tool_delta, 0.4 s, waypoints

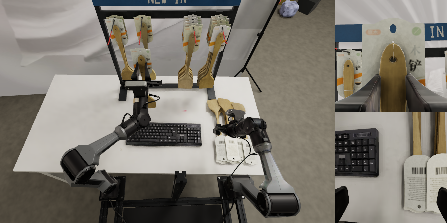R 282 810 365, -18 94 29, 98 20 -4, 99. L -102 536 533, 1 -38 92, 100 1 0, 27. Camera 1016, 0 86 51, 100 0 0

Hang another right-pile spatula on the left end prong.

R493546486482507493501 L491496516504499501473
